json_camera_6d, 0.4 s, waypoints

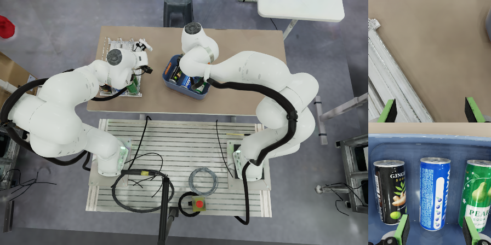R 32 -282 1170, -1 29 96, 93 36 -10, 66. L -230 -331 1209, 18 -17 97, 80 59 -4, 83. Camera 1155, 0 -29 -96
{"right": {"position": [0.032, -0.282, 1.170], "rotation": [0.373, -0.887, 0.271, 0.928, 0.359, -0.102], "gripper": 0.066}, "left": {"position": [-0.230, -0.331, 1.209], "rotation": [0.569, -0.785, -0.245, 0.803, 0.595, -0.043], "gripper": 0.083}}

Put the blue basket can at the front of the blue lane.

{"right": {"position": [0.027, -0.262, 1.243], "rotation": [0.402, -0.875, 0.270, 0.916, 0.386, -0.113], "gripper": 0.066}, "left": {"position": [-0.230, -0.331, 1.209], "rotation": [0.569, -0.785, -0.245, 0.803, 0.595, -0.043], "gripper": 0.083}}
